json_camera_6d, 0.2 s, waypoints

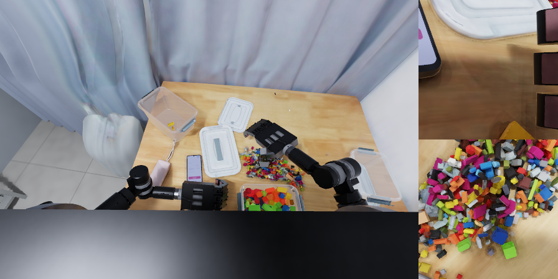R 252 71 841, -68 38 62, 40 -52 76, 117, tips -36 84 168, 67 209 226, 64 237 201, 60 255 169. L 12 278 856, 47 80 37, -78 57 -26, 45, tips -24 -98 157, -30 -143 159, -36 -164 135, -36 -182 107. Base. Camera 914, 0 -50 -86
{"right": {"position": [0.252, 0.071, 0.841], "rotation": [-0.612, -0.765, -0.201, 0.399, -0.517, 0.757], "gripper": 0.117, "thumb": [-0.036, 0.084, 0.168], "index": [0.067, 0.209, 0.226], "middle": [0.064, 0.237, 0.201], "ring": [0.060, 0.255, 0.169]}, "left": {"position": [0.012, 0.278, 0.856], "rotation": [0.420, 0.165, -0.893, -0.777, 0.573, -0.260], "gripper": 0.045, "thumb": [-0.024, -0.098, 0.157], "index": [-0.030, -0.143, 0.159], "middle": [-0.036, -0.164, 0.135], "ring": [-0.036, -0.182, 0.107]}, "base": [0.000, 0.000, 0.000]}

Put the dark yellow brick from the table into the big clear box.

{"right": {"position": [0.253, 0.072, 0.840], "rotation": [-0.613, -0.763, -0.205, 0.389, -0.518, 0.762], "gripper": 0.117, "thumb": [-0.035, 0.085, 0.168], "index": [0.067, 0.209, 0.226], "middle": [0.064, 0.237, 0.201], "ring": [0.060, 0.255, 0.168]}, "left": {"position": [0.014, 0.281, 0.865], "rotation": [0.420, 0.165, -0.893, -0.777, 0.573, -0.260], "gripper": 0.043, "thumb": [-0.024, -0.098, 0.157], "index": [-0.030, -0.143, 0.159], "middle": [-0.036, -0.164, 0.135], "ring": [-0.036, -0.182, 0.107]}, "base": [0.000, 0.000, 0.001]}
